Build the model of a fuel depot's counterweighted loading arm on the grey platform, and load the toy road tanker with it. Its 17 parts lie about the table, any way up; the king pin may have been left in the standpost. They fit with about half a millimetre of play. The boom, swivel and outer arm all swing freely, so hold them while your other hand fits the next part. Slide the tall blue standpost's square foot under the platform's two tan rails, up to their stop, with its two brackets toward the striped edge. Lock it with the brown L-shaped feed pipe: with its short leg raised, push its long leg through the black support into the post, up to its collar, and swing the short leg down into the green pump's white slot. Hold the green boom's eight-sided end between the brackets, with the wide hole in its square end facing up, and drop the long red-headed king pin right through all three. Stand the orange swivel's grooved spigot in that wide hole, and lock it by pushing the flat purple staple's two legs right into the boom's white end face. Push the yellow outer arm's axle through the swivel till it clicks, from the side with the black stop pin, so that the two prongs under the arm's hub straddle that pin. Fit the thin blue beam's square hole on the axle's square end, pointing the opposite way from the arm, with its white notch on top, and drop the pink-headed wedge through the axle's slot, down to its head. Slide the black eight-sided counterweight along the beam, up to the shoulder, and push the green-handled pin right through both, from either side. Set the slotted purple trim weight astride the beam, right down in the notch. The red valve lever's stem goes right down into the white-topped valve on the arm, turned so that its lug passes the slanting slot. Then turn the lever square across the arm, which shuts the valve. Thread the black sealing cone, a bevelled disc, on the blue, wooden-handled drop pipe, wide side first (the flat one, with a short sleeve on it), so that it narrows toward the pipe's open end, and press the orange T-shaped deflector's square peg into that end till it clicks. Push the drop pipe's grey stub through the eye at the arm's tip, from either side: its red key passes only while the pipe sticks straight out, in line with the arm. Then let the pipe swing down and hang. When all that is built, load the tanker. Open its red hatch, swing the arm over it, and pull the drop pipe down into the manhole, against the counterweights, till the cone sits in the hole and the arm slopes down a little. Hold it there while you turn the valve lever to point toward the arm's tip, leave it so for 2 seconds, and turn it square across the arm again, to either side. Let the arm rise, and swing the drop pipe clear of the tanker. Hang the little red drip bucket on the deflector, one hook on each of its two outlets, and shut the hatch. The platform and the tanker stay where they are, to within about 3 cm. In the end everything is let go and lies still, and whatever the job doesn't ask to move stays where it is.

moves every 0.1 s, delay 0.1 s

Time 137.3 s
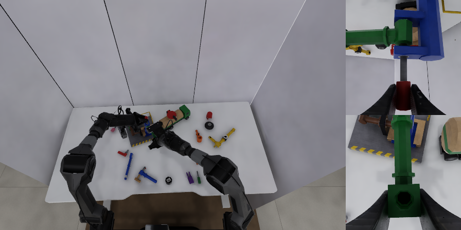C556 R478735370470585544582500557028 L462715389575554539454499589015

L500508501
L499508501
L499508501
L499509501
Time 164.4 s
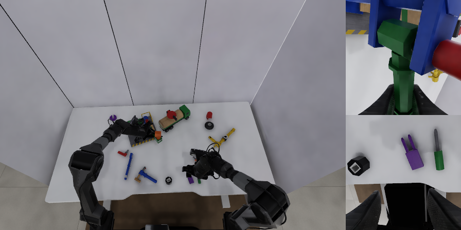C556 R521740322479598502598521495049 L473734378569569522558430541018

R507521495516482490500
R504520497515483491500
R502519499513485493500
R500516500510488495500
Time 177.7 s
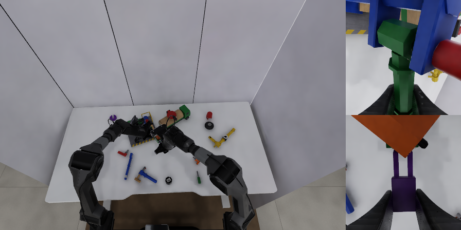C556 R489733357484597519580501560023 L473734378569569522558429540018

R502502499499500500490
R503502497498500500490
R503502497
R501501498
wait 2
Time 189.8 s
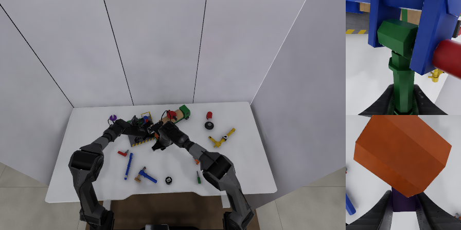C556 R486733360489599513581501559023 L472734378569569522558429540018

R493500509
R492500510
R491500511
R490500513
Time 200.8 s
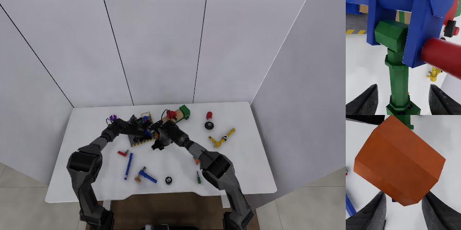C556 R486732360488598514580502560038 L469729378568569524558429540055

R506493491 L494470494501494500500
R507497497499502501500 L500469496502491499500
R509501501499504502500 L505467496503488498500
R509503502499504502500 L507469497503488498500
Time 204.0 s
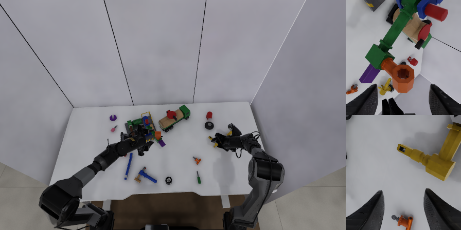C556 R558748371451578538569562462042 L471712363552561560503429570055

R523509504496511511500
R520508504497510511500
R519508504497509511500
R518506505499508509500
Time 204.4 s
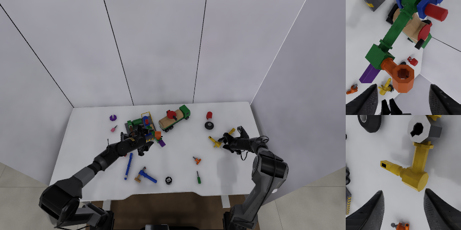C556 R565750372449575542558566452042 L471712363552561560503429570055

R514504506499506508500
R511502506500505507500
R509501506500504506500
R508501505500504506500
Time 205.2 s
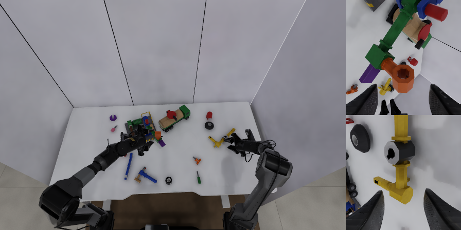C556 R574753373448572546546569444042 L471712363552561560503429570055

R502499504501502504500
R499499504501501503500
R499499503501500503500
R499499503
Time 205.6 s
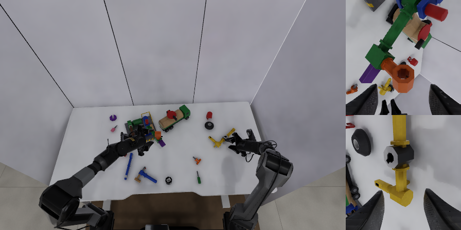C556 R574753373448571547545570444042 L471712363552561560503429570055

R499500503
R500499502
R500499502
hold
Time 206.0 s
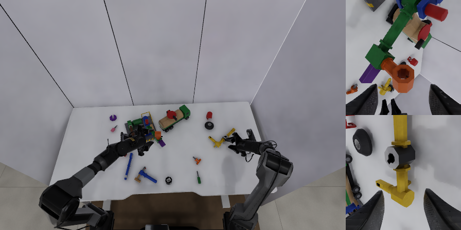C556 R574753374447570548543571444042 L471712363552561560503429570055

hold
hold
hold
R494507505500500500489 L504502503501500501500
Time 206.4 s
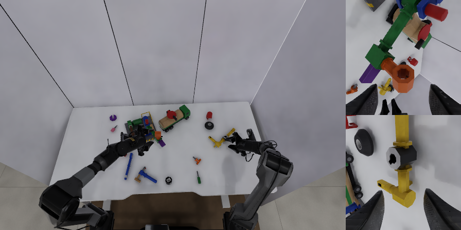C556 R574753374446570548543571444042 L471712363552561560503429570055

R489513509500500500489 L507504505502501502500
R490512509500500499493 L506504505
R490512509 L507509508
R492512509 L507511510
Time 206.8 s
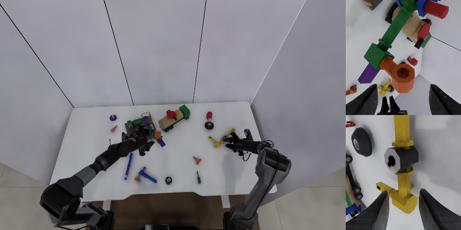C556 R571756376445569547542572444031 L473713364551561561504428569055

R492512509 L508511511
R495509506 L506507508
R496508505 L506505507
R497507505 L505504507
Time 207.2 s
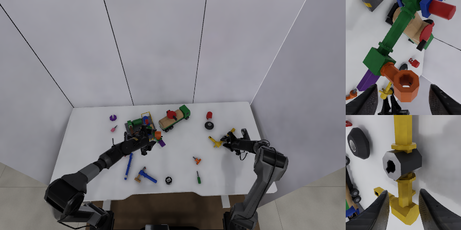C556 R569759378445569547542572444031 L474716366551561561505428569055

R496508505 L506505508
R497507505 L505504507
R497507504 L505504507499500500500
R496507504 L505505507
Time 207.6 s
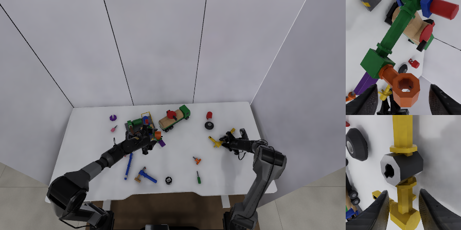C556 R567761379445569548542572444031 L475718367551561561505428569055

R497506504 L505504506
R498504503 L504504504
R500503502 L503502503
R501502501499500498469 L502501503500501500460
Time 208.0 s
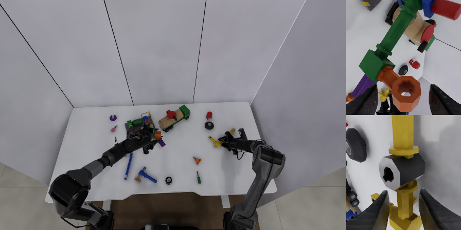C556 R567762380446569548542572444031 L476718368551561560505428569055

R500502501499500498469 L502501503500500500460
R500502500499500499484 L502501503500500500460
R500502499499500499485 L501503501499500501471
R500502499499500499485 L501502501500501501471
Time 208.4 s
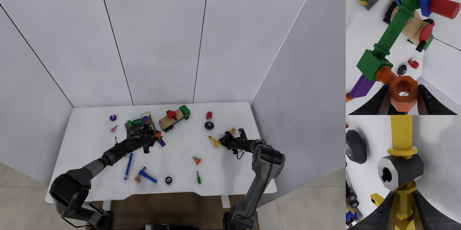C556 R567762380446570548543571444016 L477718369551561561504428569030

R500501499499500500485 L500502500500501501471
L500502500
L499502500
L499502500
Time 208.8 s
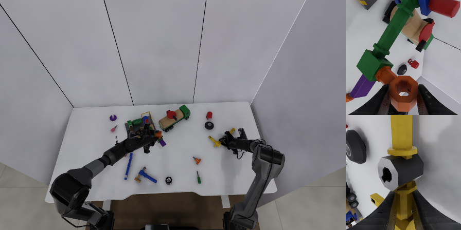C556 R567762381446570547543571444016 L477718369551561560505428569030

hold
hold
hold
hold
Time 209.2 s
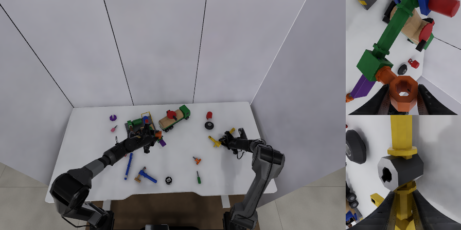C556 R567762381446570547543571444016 L477718369552561560506427569030

hold
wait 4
R497490500501498500490
R493480501502497500490
R482468500503493500490
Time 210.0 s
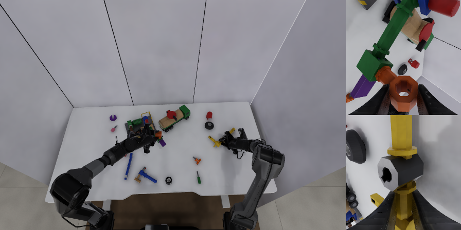C556 R567761380446571546543570443016 L477718369552561560506427568029

R471456500506490500490
R456451499509484499490
R446450497510480499490
R446457496509480500490
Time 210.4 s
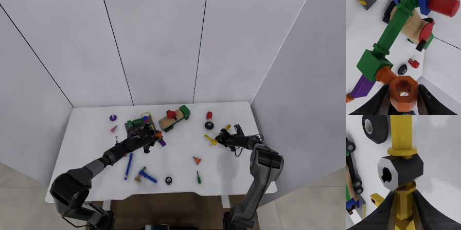C556 R555750379442570542552571453016 L477718369552561560506427568029

R451462496509482500490
R456465497508484500490
R470472499507489500490
R470472499507489501490
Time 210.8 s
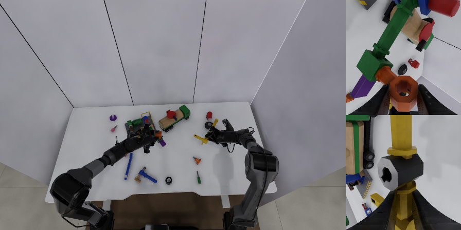C556 R543743378436569536559573466016 L477718369552561560506427568029

R467470497507488501490
R461467497508486500490
R469472497507488500490
R462467496508486500490
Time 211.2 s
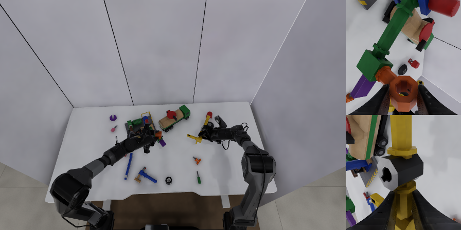C556 R531737378433568530564574478016 L477718369552561560506427568029

R453462495509482500490
R449460495509482500490
R453464494508484501490
R463470494506487501490
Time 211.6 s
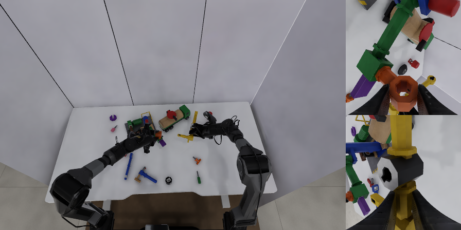C556 R518729377429567523568573494016 L477718369552561560506427568029

R471475496505490501490
R476479497504492501490
R480484497503494501490
R483487497503495501490
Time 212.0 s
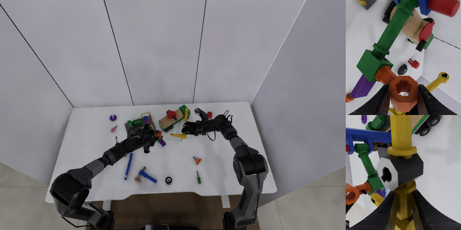C556 R510724377428566519568573502016 L477718369552561560506427568029

R485489498503496501490
R487489498502496501490
R488489499502496501490
R489489499502497501490
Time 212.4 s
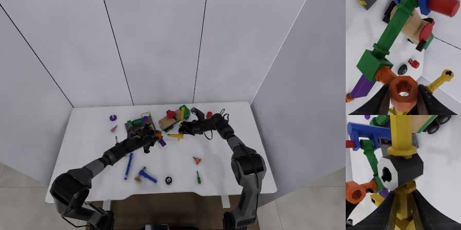C556 R507723376428567518568573505016 L477718369552561560506427568029

R489489498503497501490
R490490498502497502490
R493491499502497502490
R495491500502498502490
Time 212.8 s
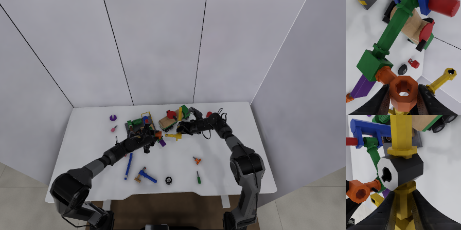C556 R504722376427567517568573507016 L477718369552561560506427568029

R496492500502498502490
R496492500
R496491500
R497492499
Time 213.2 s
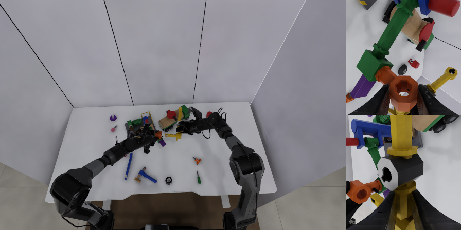C556 R504722376427567516568573507016 L477718369552561560506427568029

R498494499
R498496499
R499496500
R499497500
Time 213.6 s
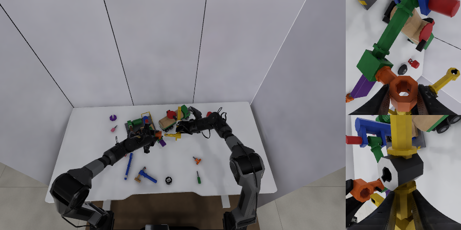C556 R503721376426566516567573509016 L477718369552561560506427568029

R500498500
hold
hold
hold
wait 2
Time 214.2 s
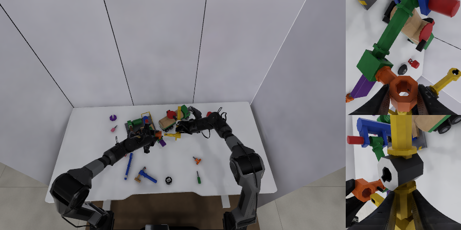C556 R503720376426565516567574509016 L477718369552561560506427568029

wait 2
R498500500
R495499500
R493498501501501500490
R492498502
R495499503
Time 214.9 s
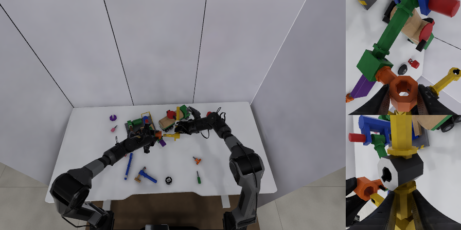C556 R501720375426565515567574510016 L477718369552561560506427568029

R497499504
R500499505
R500499505
R500499504
R500500504
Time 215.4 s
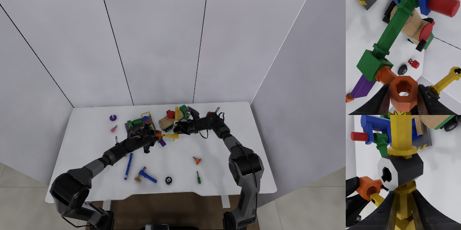C556 R500720375426565515567574510016 L477718369552561560506427568029

R500500503
R501500502
hold
hold
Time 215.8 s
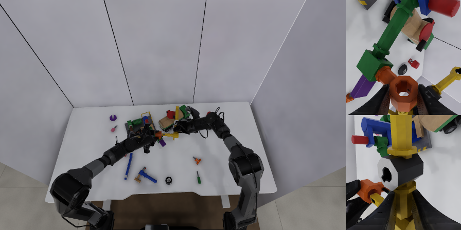C556 R500719376426565517567574510016 L477718369552561560506427568029

hold
R501501501
R502502502
R502502502
R501502502
R501502501
R501503500
R501504500
R501504500
R501504500
R501503500
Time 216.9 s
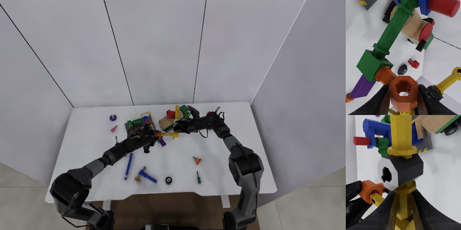C556 R500719376426565517567574510016 L477718369552561560506427569029

R501502500
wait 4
R500500499
hold
R498501499
R496501499
R495501499
R495501499
R493500499
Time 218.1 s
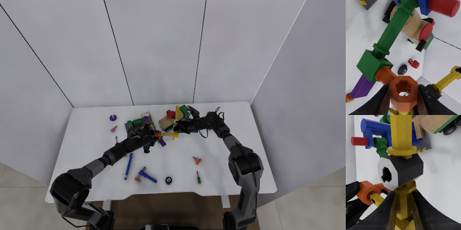C556 R500720376426565517567574509016 L477718369552561560506427569029

R493499500
R491499500
R490499501
R490499501
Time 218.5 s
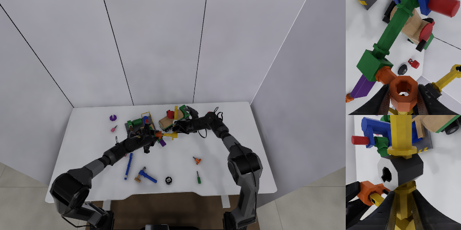C556 R498720376426565517567574510016 L477718369552561560506427569029

R489499500
R488499499
R489499500
R489499500
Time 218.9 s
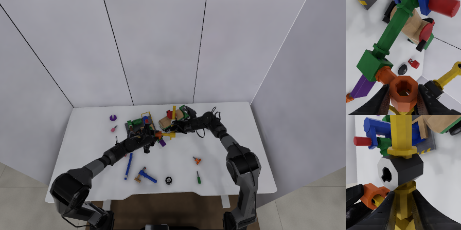C556 R496720377426565517567574510016 L477718369552561560506427569029

R489500500
R490500500
R489499500
R489499500
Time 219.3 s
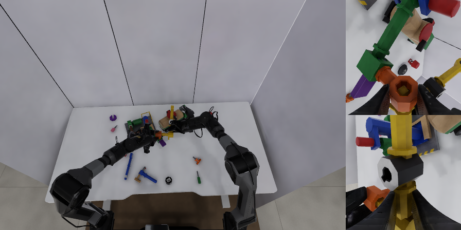C556 R493720377426565517567574510016 L477718369551561560506427569029

R489499499
R489499500
R489500500
R490500500
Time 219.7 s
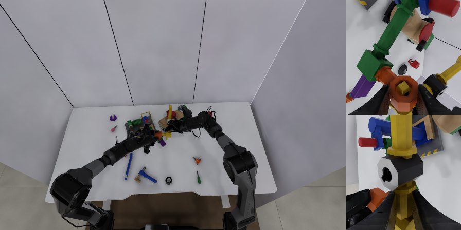C556 R491719377426565517567574510016 L477718369551561560506427569029

R489499500
R489499500
R488500500
R486500499
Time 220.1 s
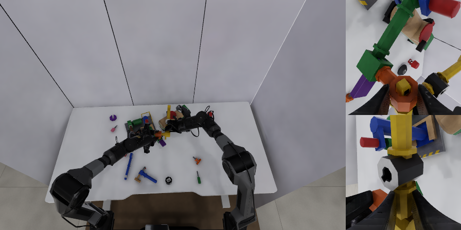C556 R489719377427566516568573511016 L477718369551561560505428569029

R485500500
R485500500
R486500500
R487500499
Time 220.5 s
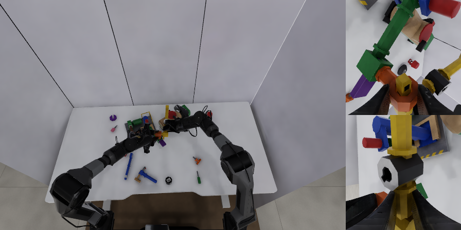C556 R487719377426566516567573510016 L477718369551561560505428569029

R487499499
R489500500
R492500500
R493500499
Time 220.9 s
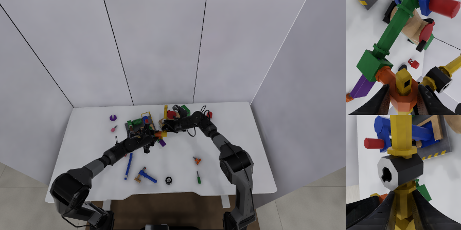C556 R485719377427566516568573510016 L477718369551561560505428569029

R493500499
R492500499
R493500499
R493500499
R493500499
R496500500
R499500500
R501500500501500500490
L500500500500500500516
L500500500500500500516
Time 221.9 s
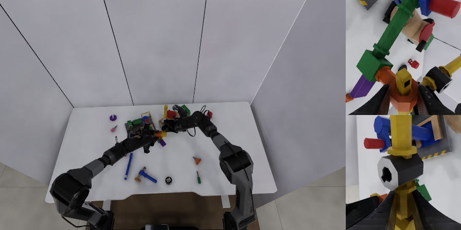C556 R485719377427566516568573510016 L477718369551561560505428569030

L500500500500500500513
R502500500 L500495501
R503501501 L500493502
R503501500 L500493502
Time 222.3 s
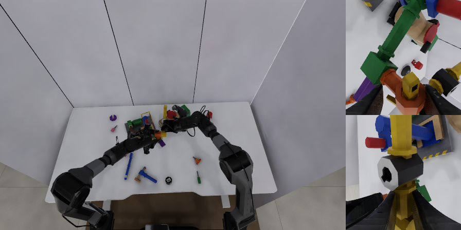C556 R485719377426566516568573511016 L477720368551563559507429570044

R503501500 L500494502
R502501500 L500494501
L500494501
L500495501
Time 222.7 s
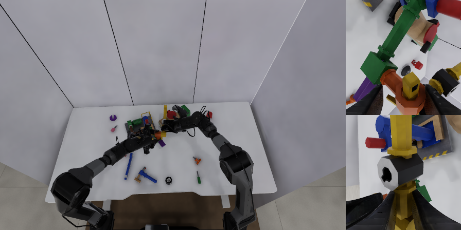C556 R485719377426565517567573511016 L477720368551562559507429570044

L500496501
L500497501
L500498501
L500498501
